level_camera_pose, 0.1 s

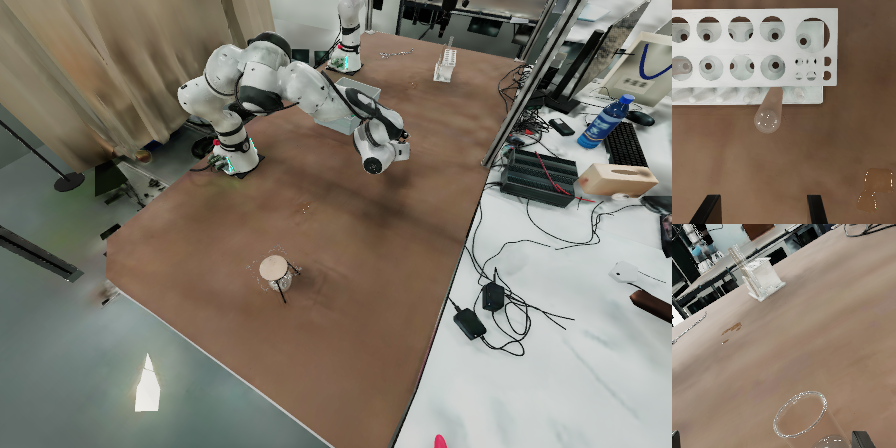R 274 743 1006, 46 25 85, 70 48 -52, 88. L 590 619 1765, -2 100 -1, -27 -2 -96, 50. Camera 850, -1 81 58, 100 1 0
R569686502546525585570548448088 L647655691498600499473498404050

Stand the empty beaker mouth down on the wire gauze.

R569696499545523586585517451089 L647654691499600499473499404050
